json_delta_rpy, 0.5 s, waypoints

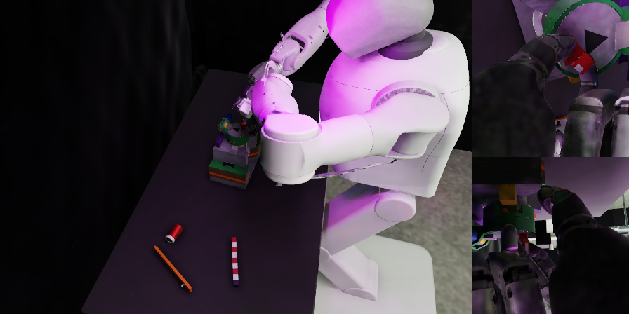R 380 -99 182, 18 46 -87, -74 -52 -43, 37, tips -51 -70 201, -48 -116 200, -28 -77 98, -6 -78 91, 12 -85 82. L 404 14 192, 43 25 -87, 48 -88 -2, 12, tips -43 86 192, -43 106 193, -26 79 99, -6 81 93, 13 87 83. Camera 227 890 994, 16 -67 -72, -97 -22 0

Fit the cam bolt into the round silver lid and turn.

{"right": {"position": {"x": -0.1, "y": 0.2, "z": 0.2}, "rotation": {"roll": 0.1, "pitch": 0.0, "yaw": 0.0}, "grip": 0.43, "thumb": {"thumb_x": 0.2, "thumb_y": -0.5, "thumb_z": -0.1}, "index": {"index_x": 0.3, "index_y": 0.8, "index_z": -0.2}}, "left": {"position": {"x": -0.1, "y": 0.5, "z": -0.1}, "rotation": {"roll": 0.0, "pitch": 0.0, "yaw": -11.4}, "grip": 0.00}}
